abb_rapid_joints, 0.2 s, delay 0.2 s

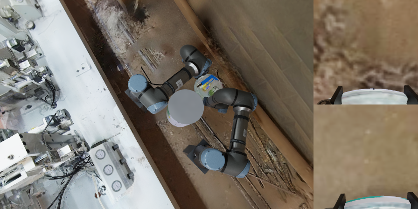R joints -272 -191 -62 -19 86 -78, -612 -132 42, 4 7 -100, -97 25 -2, 87. L joints -241 -191 -75 0 92 -228, -554 142 40, -4 -7 -100, 97 -24 -3, 88. Camera 155 17 1922, -13 -13 -98, -72 70 0
T_ROB_R: MoveAbsJ [-271.6,-191.2,-62.2,-18.8,85.9,-77.7], vmax, fine, tool0;
T_ROB_R: g_MoveTo 87.3;
T_ROB_L: MoveAbsJ [-241.2,-190.7,-75.1,0.1,92.4,-227.7], vmax, fine, tool0;
T_ROB_L: g_MoveTo 87.6;

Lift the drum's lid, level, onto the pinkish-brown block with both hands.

T_ROB_R: MoveAbsJ [-271.3,-191.3,-62.2,-18.7,86.0,-77.7], vmax, fine, tool0;
T_ROB_R: g_MoveTo 87.2;
T_ROB_L: MoveAbsJ [-241.4,-190.8,-75.4,0.4,92.4,-227.9], vmax, fine, tool0;
